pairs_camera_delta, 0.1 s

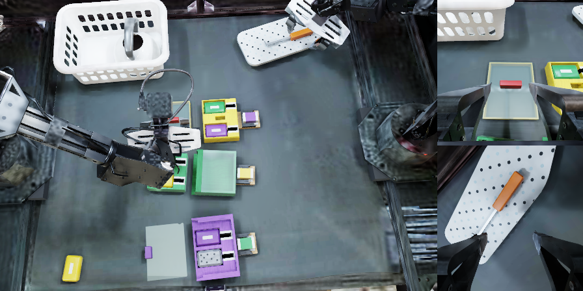R 211 -274 889, -11 7 99, 81 59 4, 57. L -119 -56 823, -5 -49 87, 100 -6 2, 49. Camera 831, 0 -34 -94

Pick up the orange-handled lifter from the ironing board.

R: position x=+14 y=-28 z=+5 rotation rx=-7.6 ry=+5.8 rz=+15.3 grip=-1 | L: rotation rx=+0.0 ry=+0.0 rz=-0.1 grip=+1
